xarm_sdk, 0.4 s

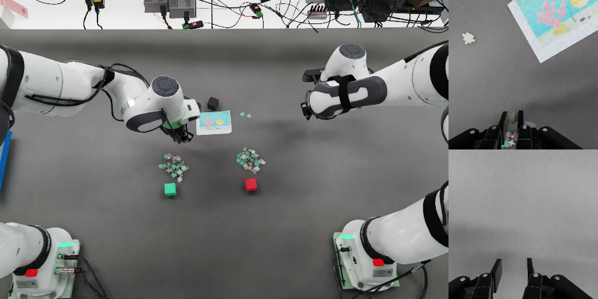R 460 -401 84, 0 0 -100, 13 -99 0, 35. L 383 119 56, 3 4 -100, -46 -89 -5, 17. Camera -80 -29 1024, 40 -3 -92, -3 -100 2
right.set_servo_cartesian([459.8, -401.1, 83.7, 180.0, -0.2, 7.5])
right.set_gripper_position(335)
left.set_servo_cartesian([382.5, 119.0, 56.1, -177.3, -0.3, -27.2])
left.set_gripper_position(164)

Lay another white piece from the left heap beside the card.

right.set_servo_cartesian([459.7, -401.2, 83.7, 180.0, -0.2, 7.5])
right.set_gripper_position(337)
left.set_servo_cartesian([458.2, 108.9, 48.1, -179.6, 0.3, -36.7])
left.set_gripper_position(150)
